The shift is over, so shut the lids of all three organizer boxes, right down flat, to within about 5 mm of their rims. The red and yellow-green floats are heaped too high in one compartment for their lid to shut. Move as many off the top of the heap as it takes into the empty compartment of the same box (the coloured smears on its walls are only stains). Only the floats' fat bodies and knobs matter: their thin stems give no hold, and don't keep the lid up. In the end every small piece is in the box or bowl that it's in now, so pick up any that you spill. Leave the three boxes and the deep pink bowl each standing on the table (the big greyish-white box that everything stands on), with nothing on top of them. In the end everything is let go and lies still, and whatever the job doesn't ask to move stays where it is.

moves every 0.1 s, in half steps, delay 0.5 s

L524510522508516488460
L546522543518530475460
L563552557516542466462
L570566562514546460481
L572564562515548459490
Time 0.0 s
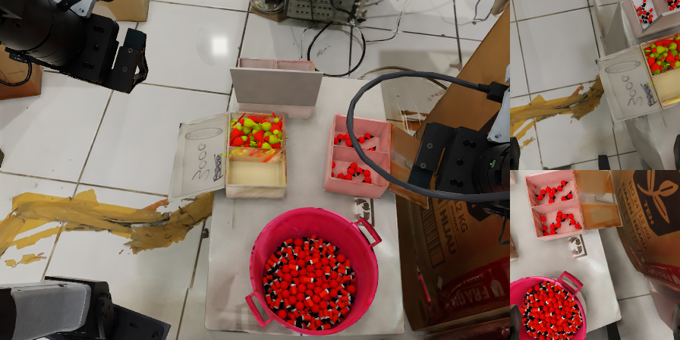C563 R561607301513591540594501467098 L455605339517588544595498468098

L574566564517548458500
L573562559517550458500
L573558556518550456500
L573556554519550453500
L572560549517548455500
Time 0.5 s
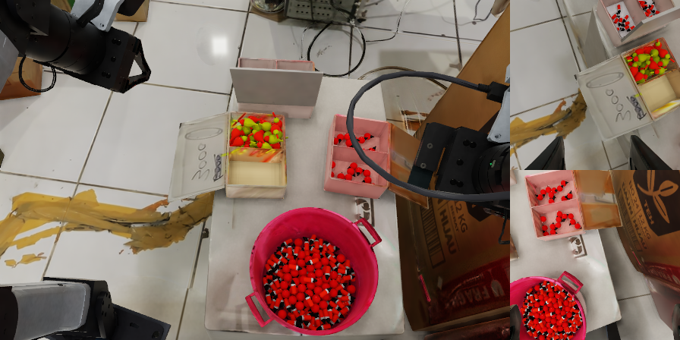C563 R561607301513591540594501467098 L462617346535584541588486455042

L572558546516548453500
L572556546515548456500
L562552537511540460500
L551546530506532466500
L538512521508522472500
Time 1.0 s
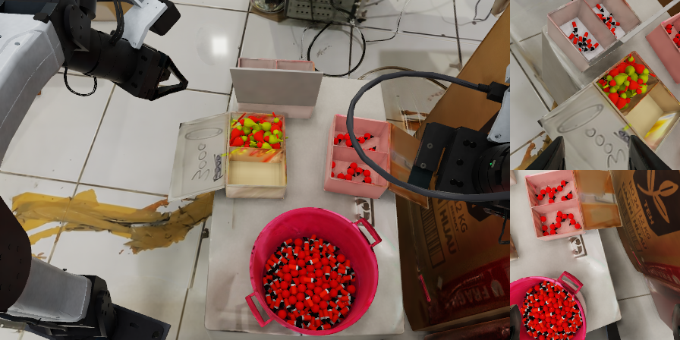C563 R561607301513591540594501467098 L473635356562572530568468434041

L529484513512516480500
L521472503510512484500
L518472500507510486500
L517476499504508489500
L516480497504508489500
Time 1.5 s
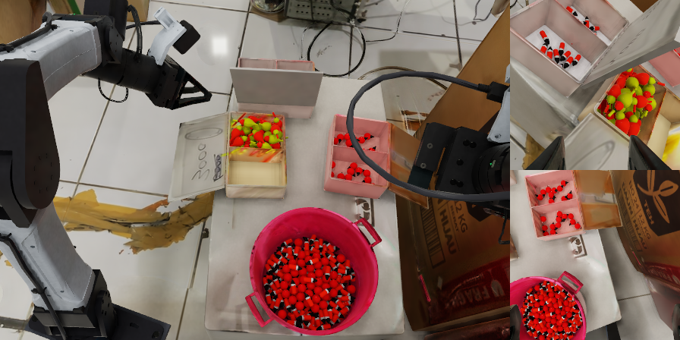C563 R561607301513591540594501467098 L482653364579559515547456423041

L512486495501506492500
L507492496499504496500
L505498496
L502502496
L499506496
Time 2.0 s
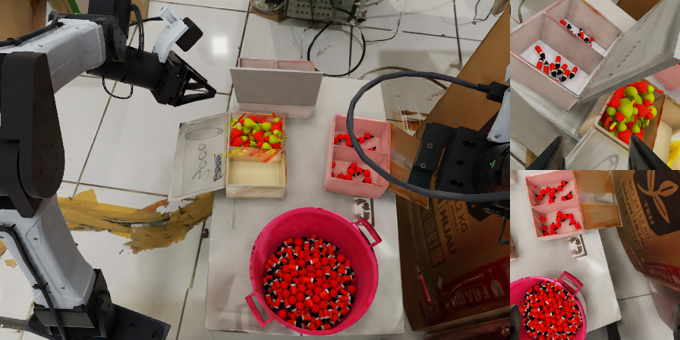C563 R561607301513591540594501467098 L484651366583555514542458420041

L497506497
L499506498
hold
hold
hold
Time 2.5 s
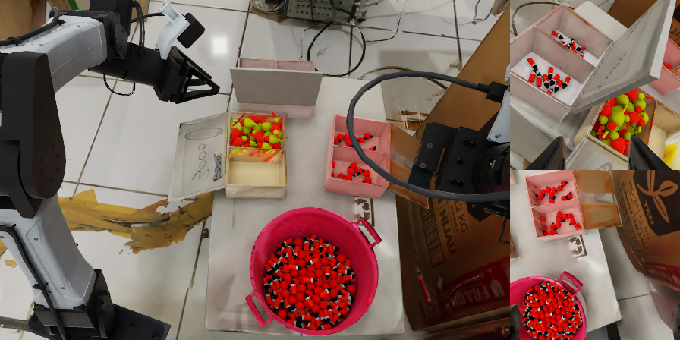C563 R561607301513591540594501467098 L485649366585552513538458418041

L514514507500498500500
L530526514498496501500
L543534514
L546540509496494501500
L542534510490492503500
L536528515487490503500
L525504539481484505500
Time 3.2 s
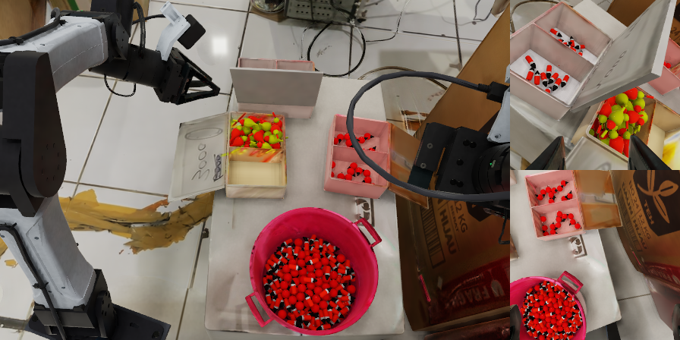C563 R561607301513591540594501467098 L486650366585552512538457418041

L515480563478478505500
L516462585480474504500
L520462587477472504500
L519506567473474505500
L515544550467474507500
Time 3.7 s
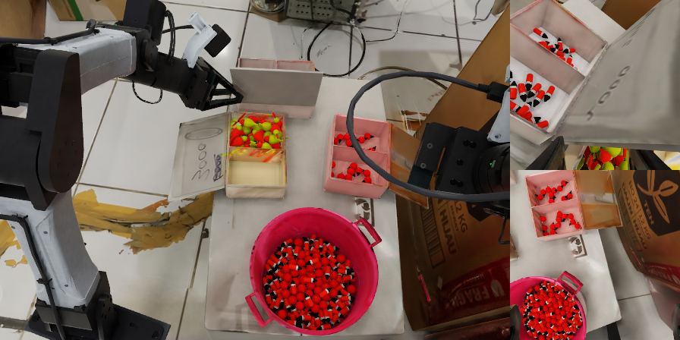C563 R561607301513591540594501467098 L496655365585551508537451421041

L501570533466476510500
L493572532472480510500
L473548527482484507500
L458528522489490506500
L442508512494492505500
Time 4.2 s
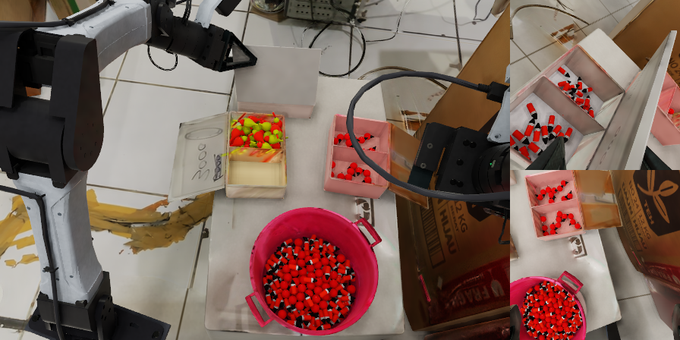C563 R561607301513591540594501467098 L501649380585551513544444430041

L431494511498494504500
L427482509503494503500
L431472508504496502500
L457472505
L478474502
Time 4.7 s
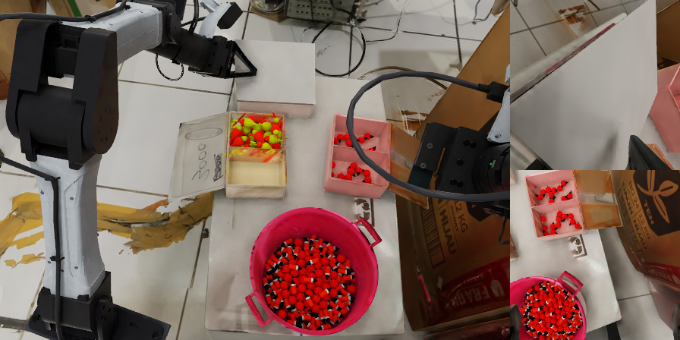C563 R561607301513591540594501467098 L500661383582556510551434444041

L493480498
L499480498
L500480500
L500480503
L498480504
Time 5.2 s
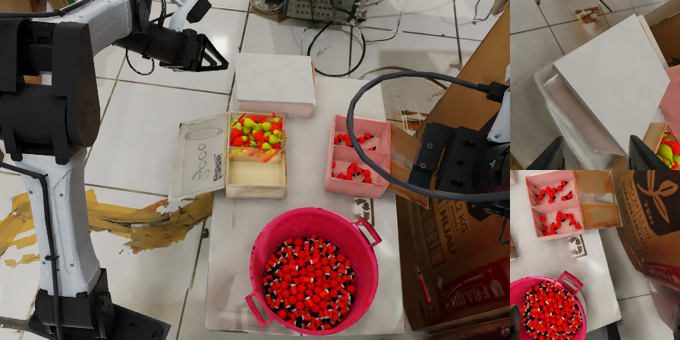C563 R561607301513591540594501467098 L487660385581558513555435448041

L498482504
L498484504
L500488503
L498494501
hold
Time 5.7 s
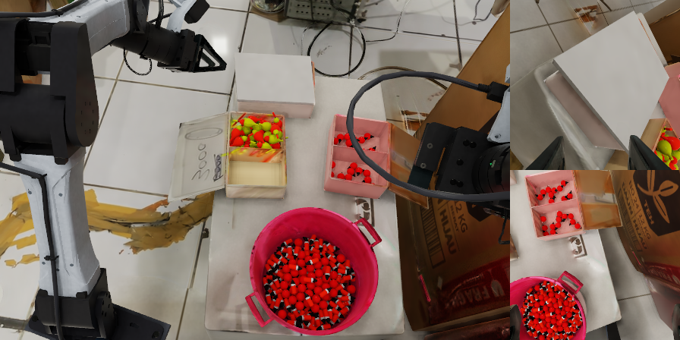C563 R561607301513591540594501467098 L486660385581558512554434448041

hold
hold
L502514480503516516485
L502526459506532529485
L506526448512548542492
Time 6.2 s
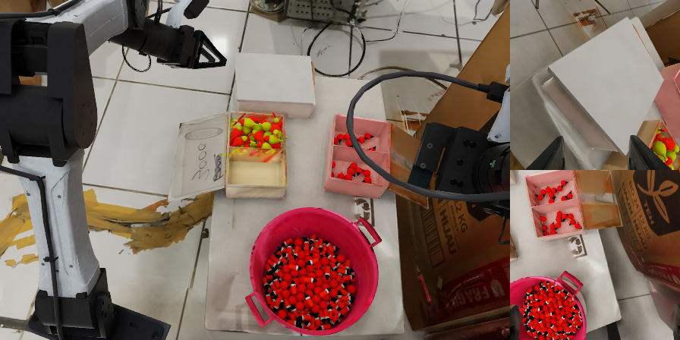C563 R561607301513591540594501467098 L486657385581557513554436446041

L513536440515558553500
L513542434514562558500
L508552431513564562500
L501556432512564565500
L498550434514562567500
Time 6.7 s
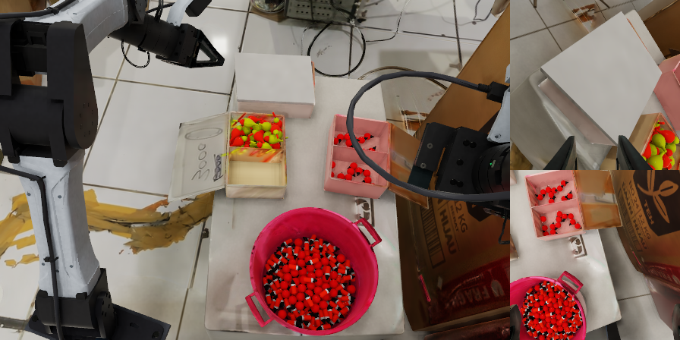C563 R561607301513591540594501467098 L487655384579560510553441438027

L496544439515562565500
L494536443517562567500
L492528447519562567500
L492522450521562566500
L492522447520560564500
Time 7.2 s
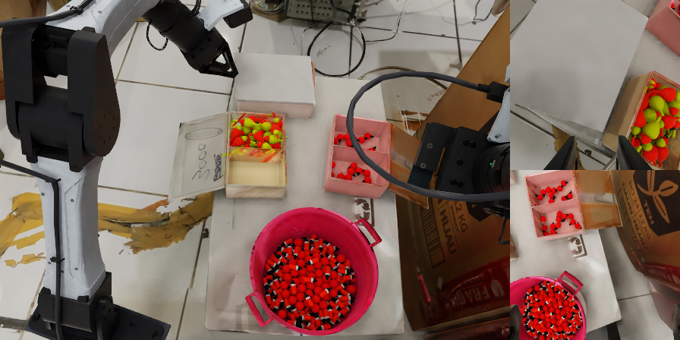C563 R561607301513591540594501467098 L494652375559581498537471412027

L494518445520556561500
L493512457517544551500
L490514466512534542500
L479518481506518532500
L473518489501508523500
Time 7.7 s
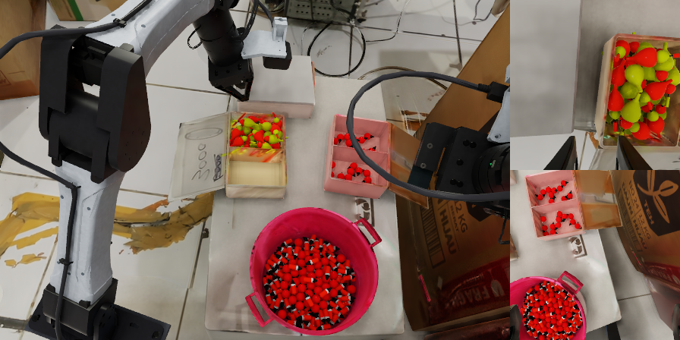C563 R561607301513591540594501467098 L500655365527596493504492400027

L469518494500502518500
L472518492497500515500
L474518490497500515500
L475516492496498514500
L478512492496498511500
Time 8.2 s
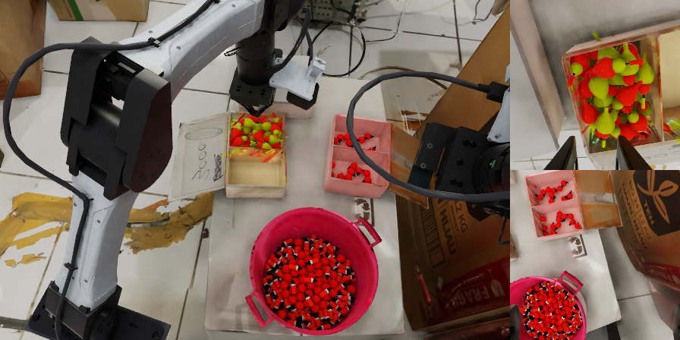C563 R561607301513591540594501467098 L505655358507600500478501402027

L485508494498498507500
L491508495
L496504498
hold
hold
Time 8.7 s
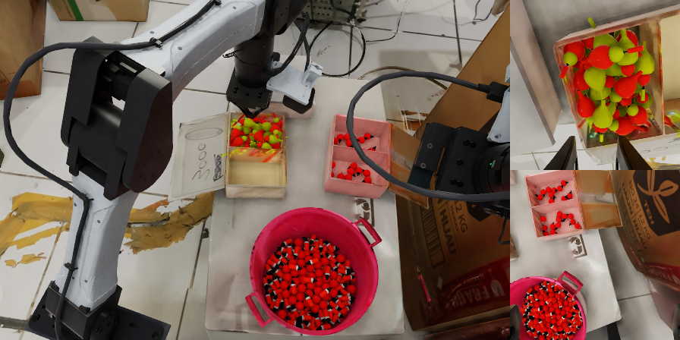C563 R561607301513591540594501467098 L503656358502600500477500403027

L501496502
L501496502
hold
hold
hold
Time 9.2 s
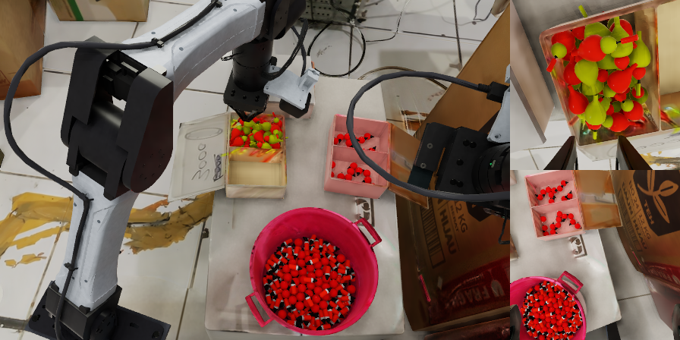C563 R561607301513591540594501467098 L501657357499600499478499403027

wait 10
L501508504502498499500
L499518508503496497500
L501528507
L501538504
L501546502
L503548503
L503546500500502500500
L504542499498504501500
L503534497
L503530497
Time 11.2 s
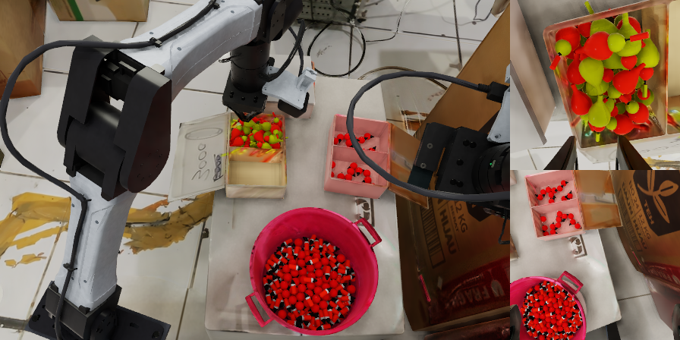C563 R561607301513591540594501467098 L500659358499600500479500402027

L502528496
L502526496
L501526494
L501526494
L499524496
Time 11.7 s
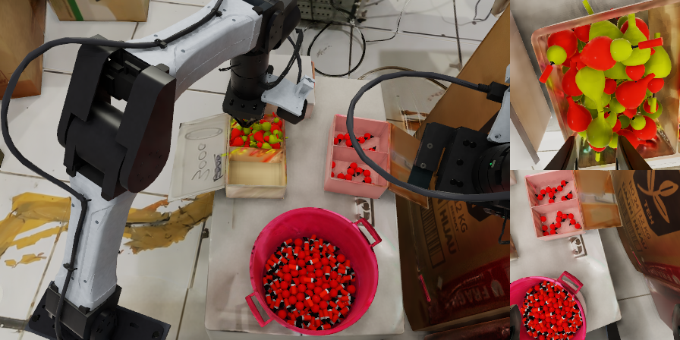C563 R561607301513591540594501467098 L500664358500600500480500402027

L500518500
L500514500
L499514498
L499512498
L499508498
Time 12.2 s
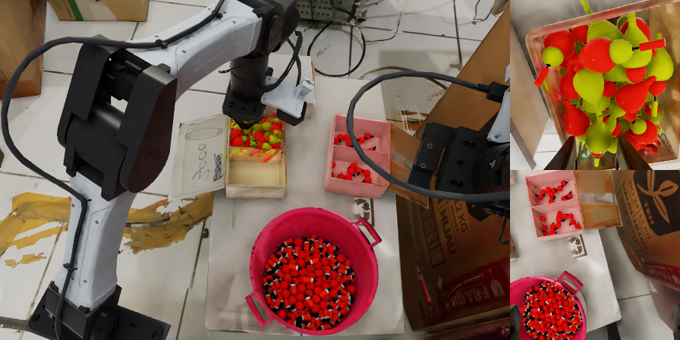C563 R561607301513591540594501467098 L500665357500600500480500402027

L499504498
hold
hold
hold
L499498498500498500486
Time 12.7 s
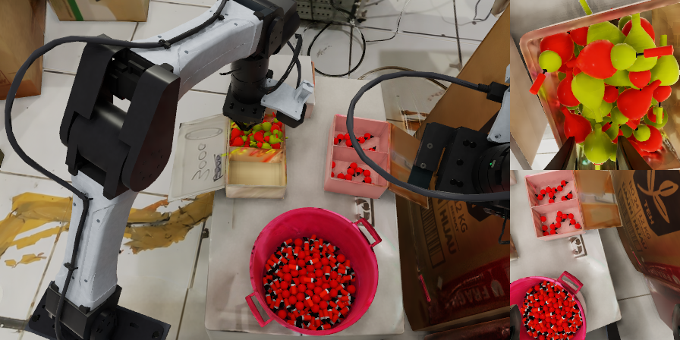C563 R561607301513591540594501467098 L500666358499600500479499402027

L499500498500498500486
L497500497500498500493
L499500496
L499500496
L497498497
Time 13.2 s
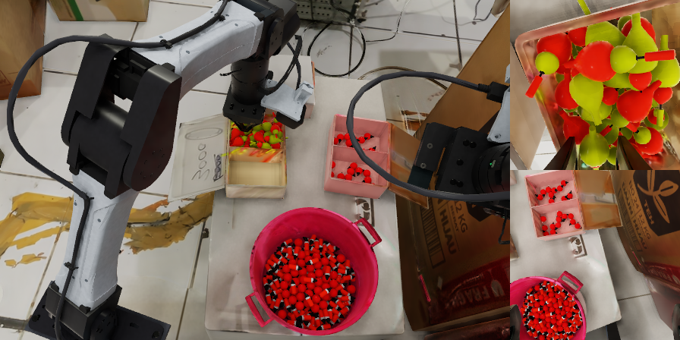C563 R561607301513591540594501467098 L500667358499600500479499402023

L494498489497498503507
L490498485493498504500
L497468490498490501500
L506438495503482497500
L507436465505468496500
L513438440508458494500
L515452412509454492500
L521462407511452491500
L522492432512460490500
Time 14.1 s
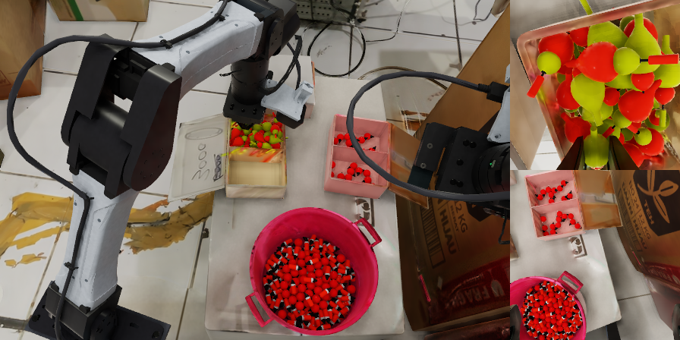C563 R561607301513591540594501467098 L500667357499600499480499402016

L521516457512466490500
L517542486509476492500
L518558506509484492500
L517550514509492492500
L513548515508496494500
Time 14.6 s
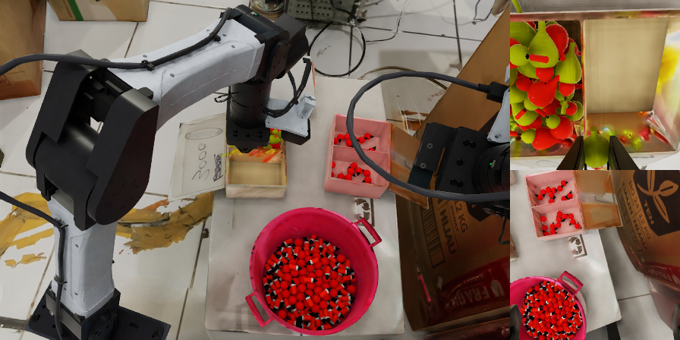C563 R561607301513591540594501467098 L500662340497600497501497400016

L513532515506498495500
L514514517506498495500
L515502518506498495500
L514498517506498495500
L511498514505498496500
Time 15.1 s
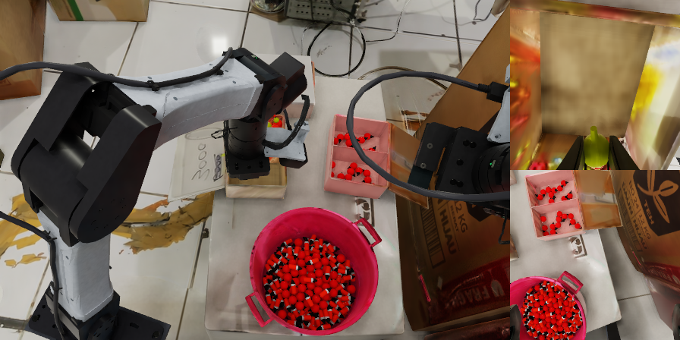C563 R561607301513591540594501467098 L499672333497600497512498401016

L511498514505498496500
L510498512
L509496511
L508496509
L506494508
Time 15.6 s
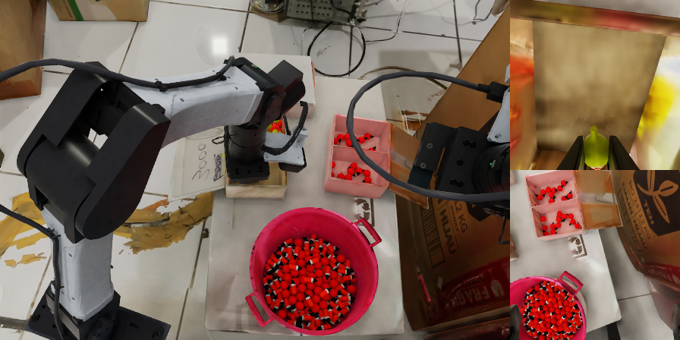C563 R561607301513591540594501467098 L499675334498600498513498401016

L504496505
hold
hold
hold
L494500492497500503514
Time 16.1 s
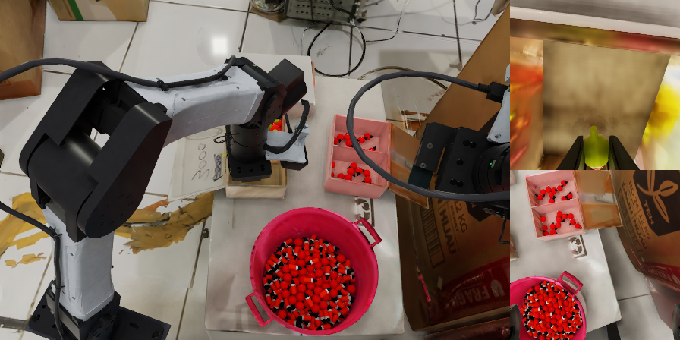C563 R561607301513591540594501467098 L500675335499600499513499401016

L489500486494500505511
L487468485494502505505
L487438485494502505500
L493412495497514503500
L494396499500524500500
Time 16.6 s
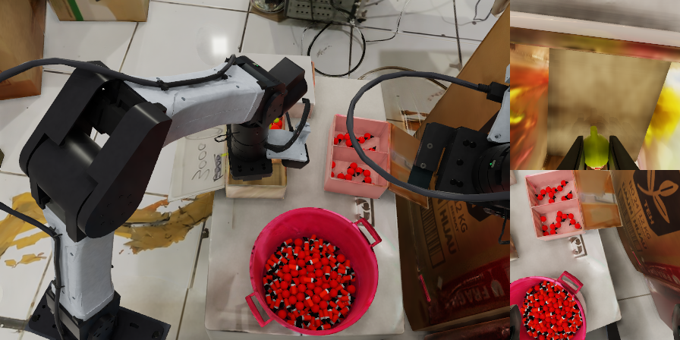C563 R561607301513591540594501467098 L501675335499600500513500401019

L500414513499546498500
L504438520496562501500
L506466529493576504500
L506492532491584508500
L504506530488590510500
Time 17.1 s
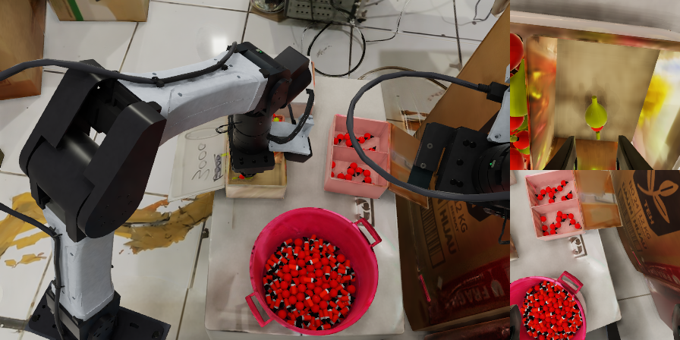C563 R561607301513591540594501467098 L501668336498600498512499401027

L506504529489592509500
L511498535491588505500
L511496535493584504500
L510496528495568504500
L508496519497554503500
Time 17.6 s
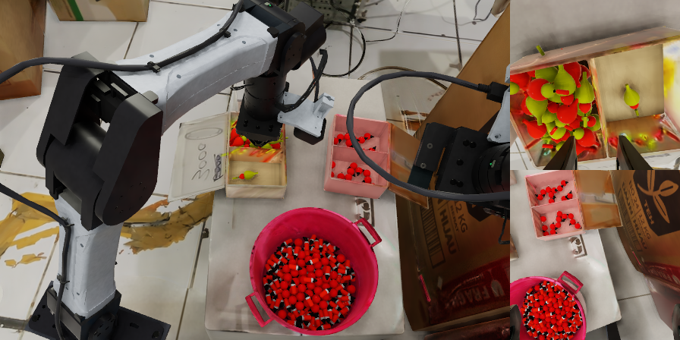C563 R561607301513591540594501467098 L507657345500600501476501403027

L498498501495536504500
L492500494494522505500
L489504486492514506500
L488506489492508506500
L488506489494506505500
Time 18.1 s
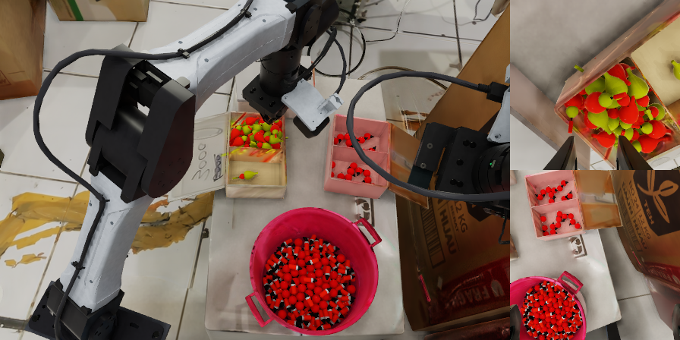C563 R561607301513591540594501467098 L513657356501600502435502424027

L488506489494506505500
L491504489495504504500
L491504492495502504500
L493504495
L495504497
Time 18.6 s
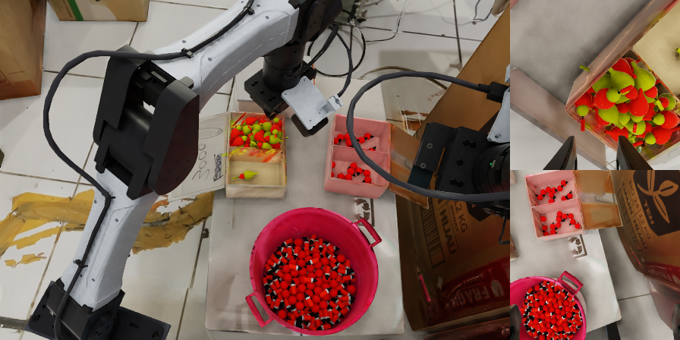C563 R561607301513591540594501467098 L513656356501600502428502431027

L499504498
hold
hold
L506510501502504499500
L512518498505506496500
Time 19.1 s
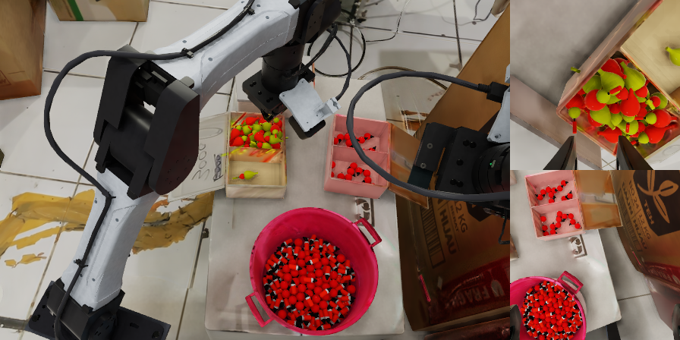C563 R561607301513591540594501467098 L512656355499600500426499433027

L513524500505506496500
L514520504506504495500
L517508512509502492500
L515508511509502492500
L515512508508502494500
L514512507508502494500
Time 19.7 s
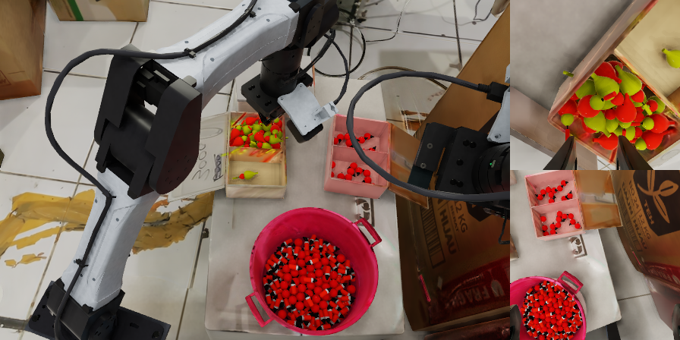C563 R561607301513591540594501467098 L511660354497600498426496433027

L509512508506500495500
L505516506
L506508508505500496500
L507500505
L508498504
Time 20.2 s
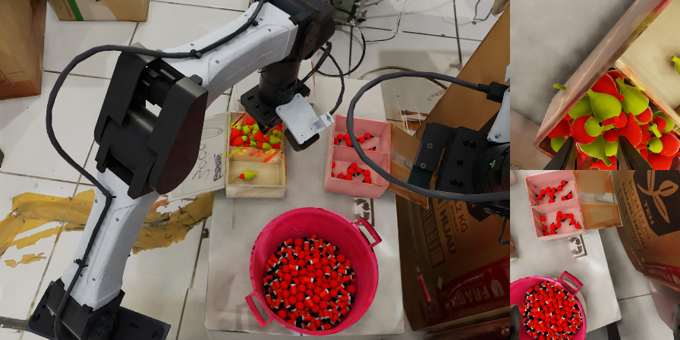C563 R561607301513591540594501467098 L511665354497600498425496434027

L508498504
L508498504
L508498504
L507498505
L507498505
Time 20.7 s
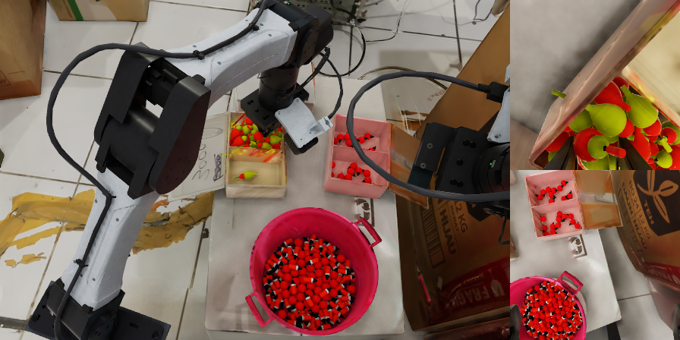C563 R561607301513591540594501467098 L511668354497600498425497434027

L505498503
L504498505
L504498505503500497486
L504498505503500497486
L507498505503500497492
L508498506503500497494
L508498506503500497494
L508498506503500497494
L503498500502500499505
L498496494498500501500
L501468502502492499500
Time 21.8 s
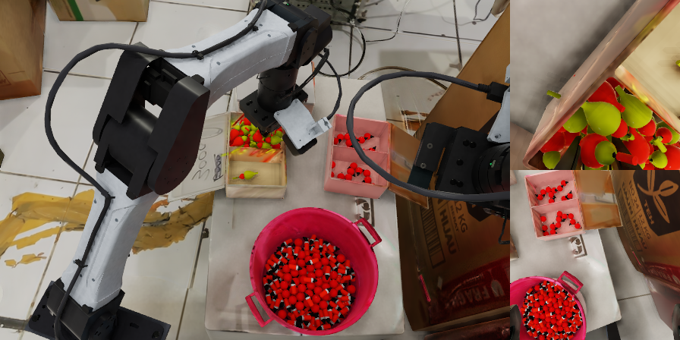C563 R561607301513591540594501467098 L511668354497600498425496434019

L505442506505484496500
L502434493506464495500
L493434470503446495500
L477452438499430498500
L473462424497418497500
L475470422499414496500
L477474428501412494500
L481488440502422493500
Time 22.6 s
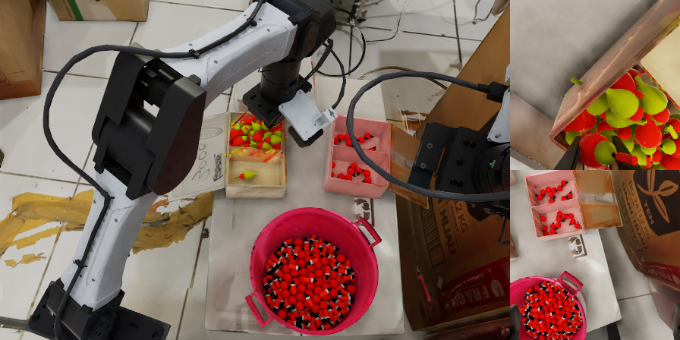C563 R561607301513591540594501467098 L512664356500600501431501428019

L485502447502434493500
L489530465500454497500
L495552478497468500500
L495550488497482500500
L492546491497488503500
